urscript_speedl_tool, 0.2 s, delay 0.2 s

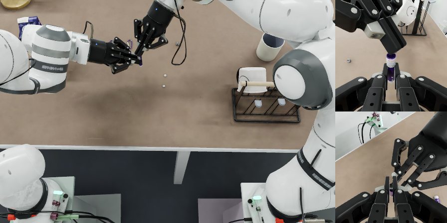R -81 818 569, -50 66 -56, -74 0 67, 8. L -92 865 571, 92 40 4, 5 0 -100, 12. Camera 998, 1 91 40, 100 -1 0

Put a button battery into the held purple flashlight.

speedl(in_tool([0.000, 0.000, 0.000, 0.00, 0.00, 0.00]), a=5) # right
rq_move(254) # right
speedl(in_tool([0.000, 0.000, 0.000, 0.00, 0.00, 0.00]), a=5) # left
rq_move(255) # left
